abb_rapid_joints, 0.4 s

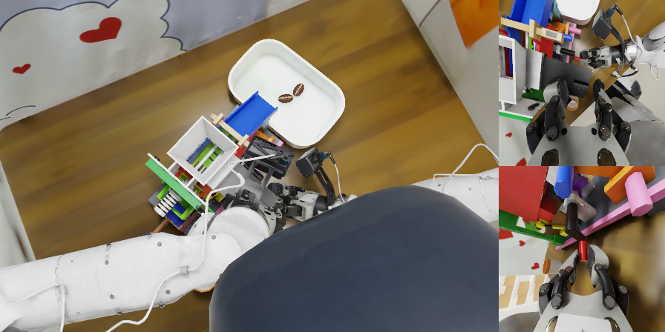R joints -46 -34 -16 -104 7 -6 -32, 302 -71 45, 63 70 -32, 28 -60 -75, 15. L joints 7 -65 0 -128 18 52 -68, 271 -39 226, 28 -33 -90, -76 -65 0, 44. Camera 179 25 1030, 20 -9 -98, -42 -91 0
T_ROB_R: MoveAbsJ [-45.8,-33.6,-15.7,-104.3,7.3,-5.8,-32.4], vmax, fine, tool0;
T_ROB_R: g_MoveTo 15.1;
T_ROB_L: MoveAbsJ [6.7,-65.2,-0.4,-128.3,17.9,52.2,-68.2], vmax, fine, tool0;
T_ROB_L: g_MoveTo 43.6;

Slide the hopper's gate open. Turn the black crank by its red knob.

T_ROB_R: MoveAbsJ [-43.9,-29.1,-15.3,-104.2,7.9,-9.4,-30.0], vmax, fine, tool0;
T_ROB_R: g_MoveTo 0.0;
T_ROB_L: g_MoveTo 44.1;
